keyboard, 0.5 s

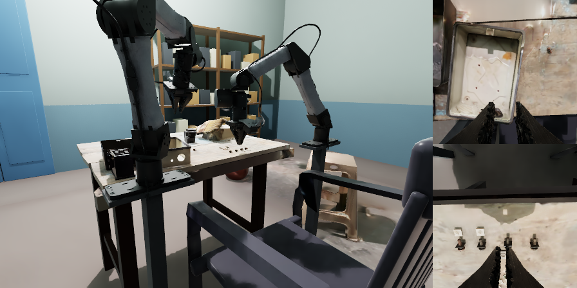R 96 200 895, 2 100 2, -82 3 -56, 8. L -137 60 795, -21 93 30, 84 1 54, 22. Camera 245, 0 23 97, 100 0 0

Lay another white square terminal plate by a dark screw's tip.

R> d1 f15 s1 q1 x8 L> x1
